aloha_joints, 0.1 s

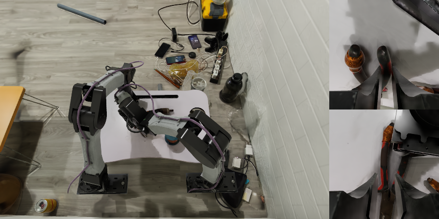R joints 53 104 59 3 9 7, 289 121 62, 56 50 -67, 67 -74 1, 25. L joints -13 124 88 -56 0 -46, 352 123 13, -3 0 -100, 55 -84 -2, 14. Camera -82 -45 864, 45 1 -89, -1 -100 -2
[-0.224, 2.156, 1.534, -0.983, 0.008, -0.806, 0.16, 0.928, 1.812, 1.022, 0.055, 0.152, 0.121, 0.29]

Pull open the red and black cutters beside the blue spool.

[-0.228, 2.142, 1.519, -0.960, -0.004, -0.810, 0.00, 0.923, 1.857, 1.043, 0.083, 0.132, 0.112, 0.28]
